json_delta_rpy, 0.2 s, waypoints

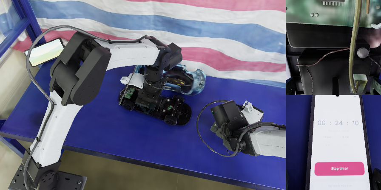R 282 -237 26, 60 -31 -74, -45 -89 1, 98. L 339 67 27, -2 2 -100, 99 -17 -3, 87. Camera -121 9 698, 58 11 -81, 20 -98 1

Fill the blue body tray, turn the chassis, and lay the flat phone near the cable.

{"right": {"position": {"x": -12.5, "y": -6.3, "z": 1.8}, "rotation": {"roll": 0.5, "pitch": 2.4, "yaw": 0.1}}, "left": {"position": {"x": 0.3, "y": -0.3, "z": 0.0}, "grip": 0.46}}
